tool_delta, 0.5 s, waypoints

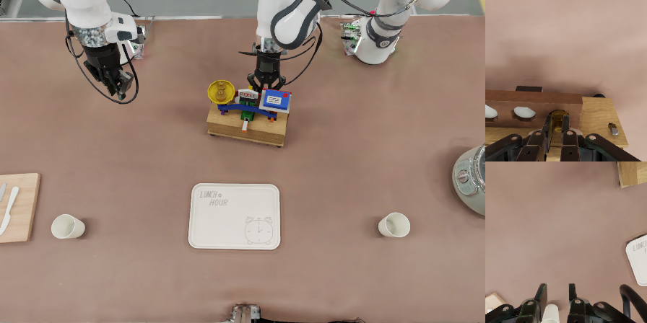R -357 712 449, -11 96 -24, 90 0 -43, 25. L 61 936 562, -5 87 -49, 99 0 -10, 11. Camera 1050, -2 94 33, 100 2 0

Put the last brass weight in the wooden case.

R500500500500500500501 L504499505500500500489
